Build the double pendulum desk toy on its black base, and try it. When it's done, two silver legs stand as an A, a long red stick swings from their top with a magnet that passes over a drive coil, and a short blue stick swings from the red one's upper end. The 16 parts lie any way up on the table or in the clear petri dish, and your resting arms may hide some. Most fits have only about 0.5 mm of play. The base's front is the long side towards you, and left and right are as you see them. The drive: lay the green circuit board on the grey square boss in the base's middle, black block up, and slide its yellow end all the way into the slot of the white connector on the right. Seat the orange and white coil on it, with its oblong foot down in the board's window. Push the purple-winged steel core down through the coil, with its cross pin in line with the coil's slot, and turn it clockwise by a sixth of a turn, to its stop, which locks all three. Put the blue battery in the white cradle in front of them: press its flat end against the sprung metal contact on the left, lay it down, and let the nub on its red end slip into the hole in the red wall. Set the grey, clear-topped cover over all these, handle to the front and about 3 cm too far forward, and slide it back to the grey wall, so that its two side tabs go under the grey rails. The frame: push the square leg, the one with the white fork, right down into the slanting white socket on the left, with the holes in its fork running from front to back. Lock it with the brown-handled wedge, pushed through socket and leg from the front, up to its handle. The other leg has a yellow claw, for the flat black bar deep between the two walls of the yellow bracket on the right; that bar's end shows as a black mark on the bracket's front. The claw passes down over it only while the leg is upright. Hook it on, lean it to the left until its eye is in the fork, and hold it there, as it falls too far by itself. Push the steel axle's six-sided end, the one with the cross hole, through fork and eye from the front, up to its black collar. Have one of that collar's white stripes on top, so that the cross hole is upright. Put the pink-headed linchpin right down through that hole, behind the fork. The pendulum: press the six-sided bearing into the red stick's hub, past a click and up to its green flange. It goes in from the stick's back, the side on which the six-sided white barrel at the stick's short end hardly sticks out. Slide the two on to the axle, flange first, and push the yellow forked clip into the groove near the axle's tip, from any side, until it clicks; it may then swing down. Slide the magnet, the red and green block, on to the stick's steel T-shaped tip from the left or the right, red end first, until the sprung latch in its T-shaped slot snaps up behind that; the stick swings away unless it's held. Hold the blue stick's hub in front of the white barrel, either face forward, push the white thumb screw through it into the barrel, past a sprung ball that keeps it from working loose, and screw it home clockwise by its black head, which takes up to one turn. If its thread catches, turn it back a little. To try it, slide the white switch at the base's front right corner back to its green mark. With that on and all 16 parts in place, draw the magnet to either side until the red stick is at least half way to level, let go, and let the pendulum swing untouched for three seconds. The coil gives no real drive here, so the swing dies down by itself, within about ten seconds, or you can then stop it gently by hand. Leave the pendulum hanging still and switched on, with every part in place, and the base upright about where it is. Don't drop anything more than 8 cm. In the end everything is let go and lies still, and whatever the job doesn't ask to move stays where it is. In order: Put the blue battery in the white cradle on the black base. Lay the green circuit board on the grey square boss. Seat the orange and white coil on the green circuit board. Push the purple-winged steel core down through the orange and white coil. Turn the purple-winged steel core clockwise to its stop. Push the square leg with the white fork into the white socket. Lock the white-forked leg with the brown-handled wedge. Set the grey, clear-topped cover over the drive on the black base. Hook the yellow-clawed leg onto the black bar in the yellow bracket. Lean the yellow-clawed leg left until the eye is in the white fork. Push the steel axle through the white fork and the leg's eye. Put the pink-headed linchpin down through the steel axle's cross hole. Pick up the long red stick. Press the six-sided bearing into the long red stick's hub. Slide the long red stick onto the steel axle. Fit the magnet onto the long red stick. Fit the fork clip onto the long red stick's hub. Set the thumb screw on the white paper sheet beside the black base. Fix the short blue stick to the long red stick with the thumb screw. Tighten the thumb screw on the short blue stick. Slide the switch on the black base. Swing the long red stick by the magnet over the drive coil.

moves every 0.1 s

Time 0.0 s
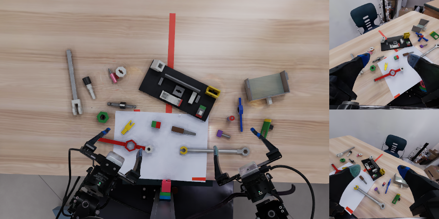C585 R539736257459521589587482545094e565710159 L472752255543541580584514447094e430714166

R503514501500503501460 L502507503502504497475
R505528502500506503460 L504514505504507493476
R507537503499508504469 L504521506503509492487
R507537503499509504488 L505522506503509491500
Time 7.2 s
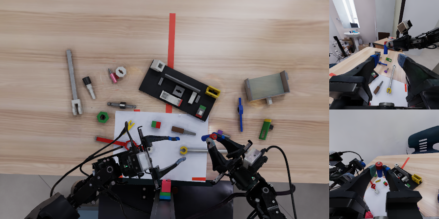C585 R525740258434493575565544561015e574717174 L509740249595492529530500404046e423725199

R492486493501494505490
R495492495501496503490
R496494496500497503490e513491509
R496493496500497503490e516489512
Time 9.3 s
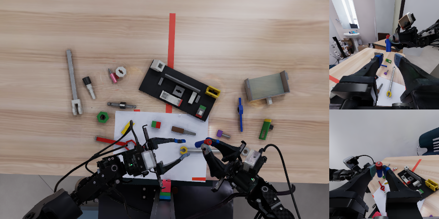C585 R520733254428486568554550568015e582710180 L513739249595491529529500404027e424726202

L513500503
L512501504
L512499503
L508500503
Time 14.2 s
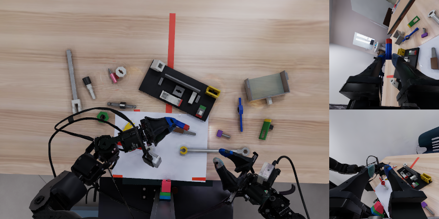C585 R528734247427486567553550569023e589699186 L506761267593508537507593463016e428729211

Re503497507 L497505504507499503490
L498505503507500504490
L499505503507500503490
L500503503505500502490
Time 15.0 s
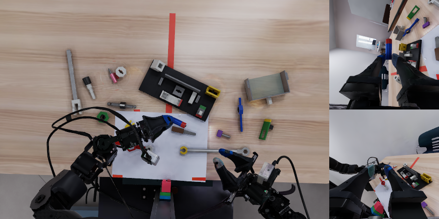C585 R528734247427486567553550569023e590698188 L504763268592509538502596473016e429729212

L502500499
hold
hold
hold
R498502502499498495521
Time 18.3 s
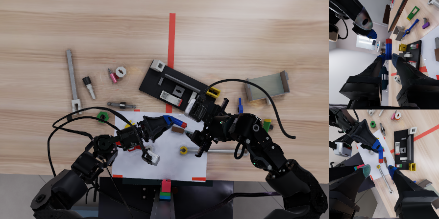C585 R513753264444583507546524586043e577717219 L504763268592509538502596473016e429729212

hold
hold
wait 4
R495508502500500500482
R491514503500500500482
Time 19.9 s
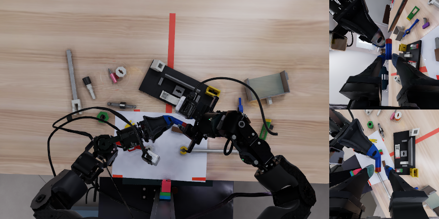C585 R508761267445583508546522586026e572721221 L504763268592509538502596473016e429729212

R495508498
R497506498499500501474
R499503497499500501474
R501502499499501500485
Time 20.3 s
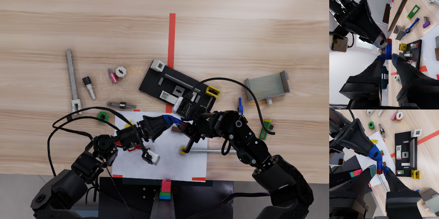C585 R506762266444582508545523586015e571722221 L504763269592509539502596473016e429729212

R501502499499500500485
R501502499499500500485
R501502499
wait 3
L500499500500500500514
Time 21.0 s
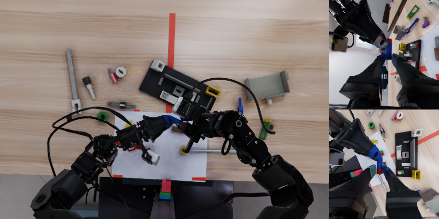C585 R506762266443582507545524586015e571722221 L504763269592509539502596473017e429729212

L500499500500500500508
L500499500500500500505
L499501502
hold
L499501501
L486500496
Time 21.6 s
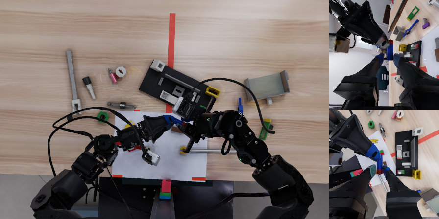C585 R506763266443582507545524586015e571722221 L504763268592509538502596473024e428728211

L475498491
L469500490495498497540
L471502491490497494540
R500510509503500497490 L480507493487497493532
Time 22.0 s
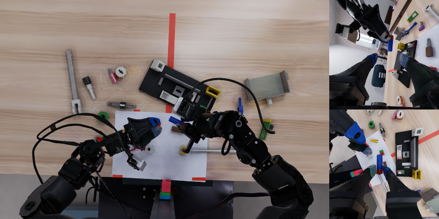C585 R506763266443582507545524586015e571722221 L495762265592506539508594467056e424725208

R499521517504499494490 L485510498485496492513
R496528519504498493490 L490509499485496492500
R497528523505498493490 L493508499487497493500
R498526521504498494490 L495506499489498494500
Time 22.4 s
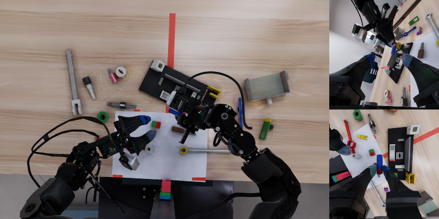C585 R506775274453588512545512588015e564725225 L490765264590503542521584449069e424726207

R498526521504499494490 L495506500489497494500
R498527522504499493490 L494506499488497493500
R498526520504498493490 L495506498488498493500
R499526516503499495490 L493507499487497492500
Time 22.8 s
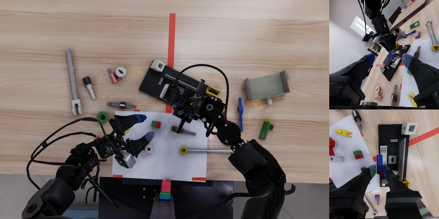C585 R505785281460590516544503590015e557725230 L488766264589502545529574439069e425726207

R500526511502499497490 L493507500485496492500
R501518505 L495507499490498495500
R501507502 L495506498490498494500
R500500503 L493507500485496491500
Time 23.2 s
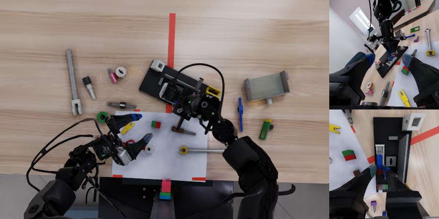C585 R505792284463591517543501590015e552726232 L485768264587500549540556428069e426727206

R498498502 L491508499483496490500
R499498502e503494506 L492509499483496490500
R499498502e503494506 L492509499483496490500
R501498504 L492508499484496490500
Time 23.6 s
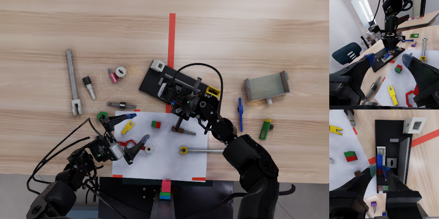C585 R504792284462591517542501591015e553725233 L482771264585500553550534420069e427728205

R501499502 L495505499490498494500
L496505499492498495500
L495504499490497494500
L494506499489497494500
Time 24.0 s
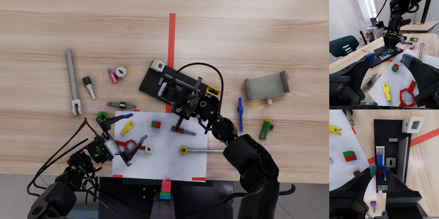C585 R505792284463591517542500591015e553725233 L480772264583500556555516418069e428729205

L494506498488497493500
L494507499488497493500
L497505499493499496500
L499503499
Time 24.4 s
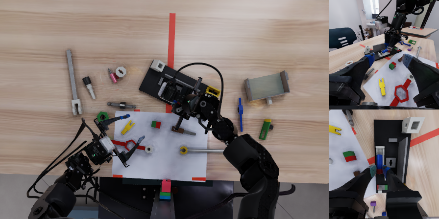C585 R505792284463591517543500591015e553724233 L478774264582501558558502418069e428729204

hold
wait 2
R499503501500501499490
R497506502500501498490
R493505503
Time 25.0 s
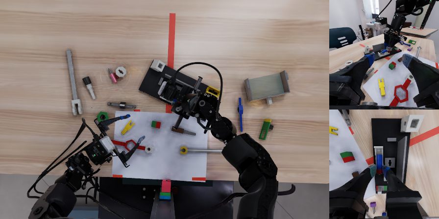C585 R505793285464592518544500590015e552724234 L478774264582501558558502418069e428729204

R490502503
R492501504501499500490
R494500503
R496500502502500503490
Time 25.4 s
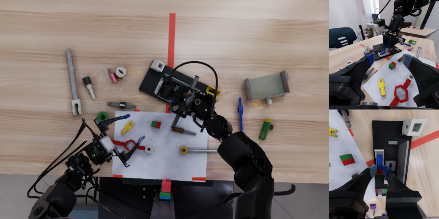C585 R503794285464592517543500590015e549724235 L478774264582501558558502418069e428729204

R496499502503500505490
R496500501503501506490
R497501502503501505490
R497501502503501505490
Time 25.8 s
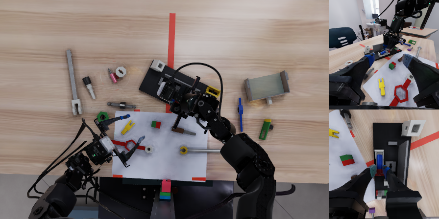C585 R503794286460589519543500590015e551725234 L478774264582501558558502418069e428729204

R497501501503501505490
R497500501503501505490
R498500502503501505490
R499501502503501505490
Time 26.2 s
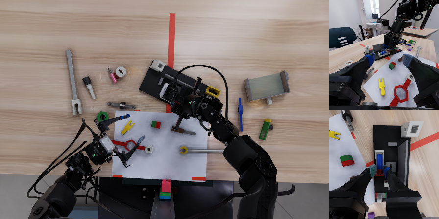C585 R502794286454586522543500590015e552725233 L478774264582501558558502418069e428729204

R498501501503501505490
R497501501503500506490
R497501501503500506490
R498502500502501505490
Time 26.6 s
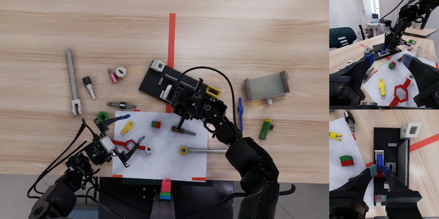C585 R502795286448582525542500591015e553726231 L478774264582501558558502418069e428729204

R498502500502501505490
R498502501503501505490
R498502500503501504490
R498501500
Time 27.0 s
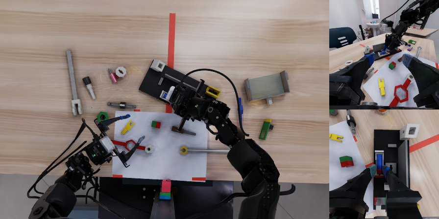C585 R502795286444578527543500590015e554726231 L478774264582501558558502418069e428729204

hold
hold
hold
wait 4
R499500501501500501514
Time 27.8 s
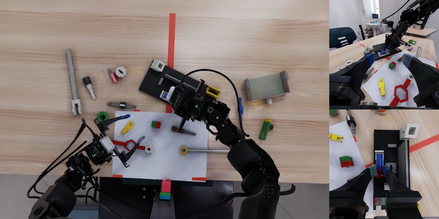C585 R502795286443577528543499590016e554726230 L478774264582501558558502418069e428729204

R499500501501500501505
hold
R499501498
hold
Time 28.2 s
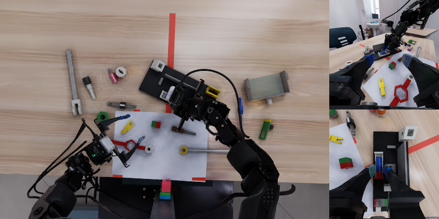C585 R502795286443577529543499590020e554726230 L478774264582501558558502418069e428729204

hold
hold
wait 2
R500493500
R500484500
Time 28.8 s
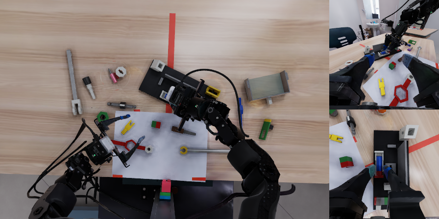C585 R502795286443578528543499590020e554726230 L478774264582501558558502418069e428729204

R498486501
R500495501
hold
hold
R507489497
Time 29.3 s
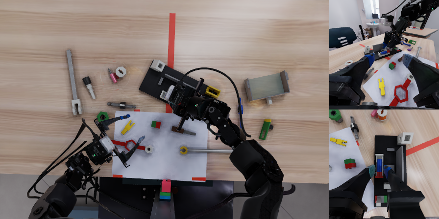C585 R502791286442577528543499590020e557726229 L478774264582501558558502418069e428729204

R514478493
R524482489498508502528
R528493484495514503528
R520501486495509502515
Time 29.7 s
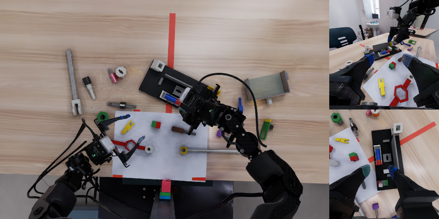C585 R511785283444577532553503585045e566724224 L478774264582501558558502418069e428729204

R520501488496509502500
R525499487495514504500
R535503483493517503500
R534504483493517502500
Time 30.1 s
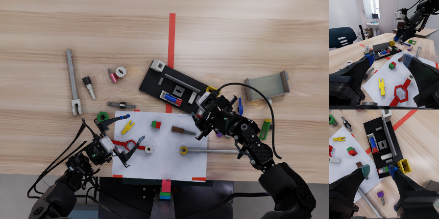C585 R523786278448577537569512571047e574722215 L478774264582501558558502418069e428729204

R531502484493517503500
R532502483493517503500
R533502483494517503500
R532502483494516503500
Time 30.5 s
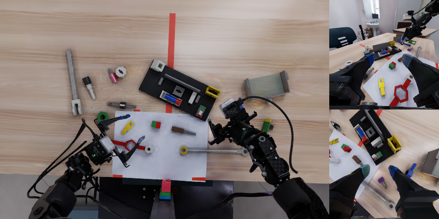C585 R536786271454579542584522550047e580718207 L478774264582501558558502418069e428729204

R532502484493516503500
R533502484493517503500
R534502484494517503500
R533502483493517503500
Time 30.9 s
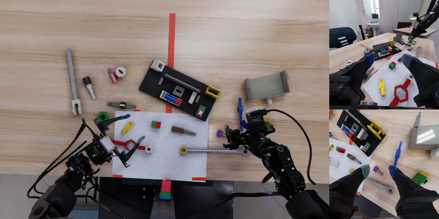C585 R548787266460580545591529529047e584714201 L478774264582501558558502418069e428729204

R534502483493517502500
R533502484494516502500e504491483
R533503483493516502500e502494483
R532503483493516503500
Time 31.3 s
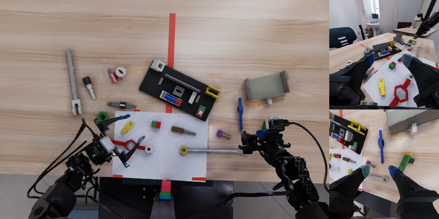C585 R562787260467583546593536501047e586709195 L478774264582501558558502418069e428729204

R522503488495510501500
R519502491496508500500
R517501492497509502500e497502488
R518501491497509501500e496504486
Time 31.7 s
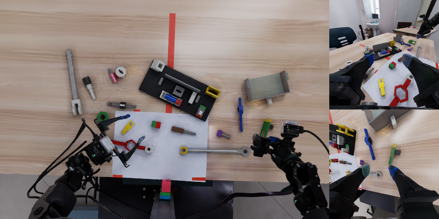C585 R570787257472585545592537488047e587708192 L478774264582501558558502418069e428729204

R514502491497508502500
R508502493497504501500
R507501496498503500500
R507501496498504501500e494508490
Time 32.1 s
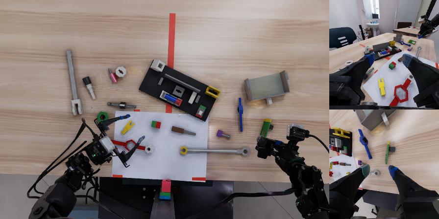C585 R574788255474585545590538480047e586708189 L478774264582501558558502418069e428729204

R509501495498504500500e492510488
R507502495499505501500
R507502494498504501500
R507502495498504501500
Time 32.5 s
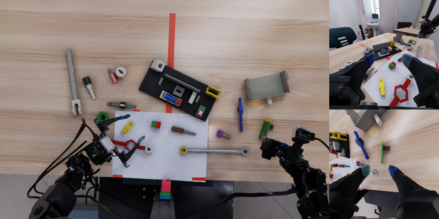C585 R577788254476586545588539474047e584711187 L478774264582501558558502418069e428729204

R505501496e492509492
R503501497e492510493
hold
R500501497
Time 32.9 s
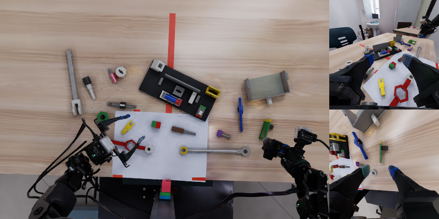C585 R578788253476586545588539472047e583713185 L478774264582501558558502418069e428729204

R500501498
hold
hold
hold
R497508503500500500466
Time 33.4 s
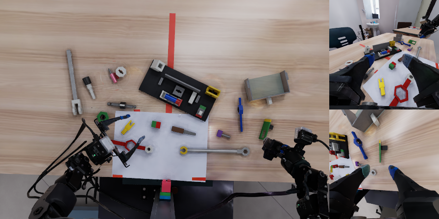C585 R578788253476586545588539472047e583713185 L478774264582501558558502418069e428729204

R495515506500500501466
R495512507501501502480
R498509508e486518502
R498509507e484519501
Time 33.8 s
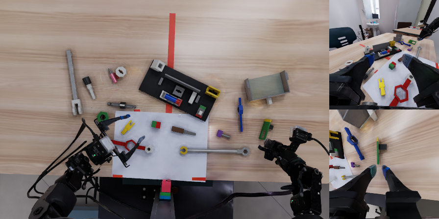C585 R577794253476587543588538472013e579718186 L478774264582501558558502418069e428729204

R496507508
R499504506
R499504506
R497506505
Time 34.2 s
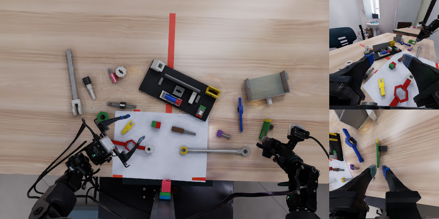C585 R576797255476586544587539471013e576722188 L478774264582501558558502418069e428729204

R497506506e492509504
R498505506e491509504
R498502505501501501486
R500499504501501500486
